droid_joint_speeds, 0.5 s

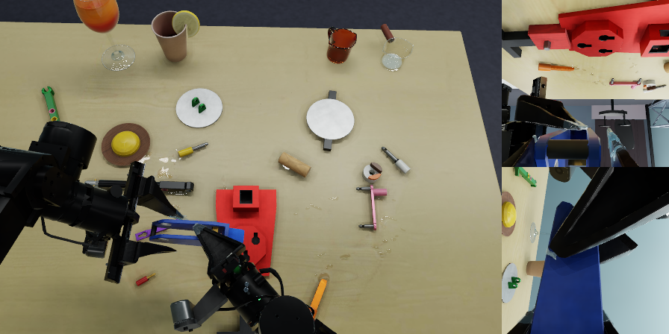R joints 54 104 40 65 13 -92, 322 58 164, 76 65 0, 0 0 100, 36. L joints -11 105 89 -68 49 -99, 326 100 162, -8 -74 -66, 100 -9 -2, 49. Camera 158 -11 746, 42 0 -91, -1 -100 0

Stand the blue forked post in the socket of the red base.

[0.00, 0.00, 0.00, 0.00, 0.00, 0.00, 1.00, 0.00, 0.01, 0.00, 0.00, 0.00, 0.00, 0.50]
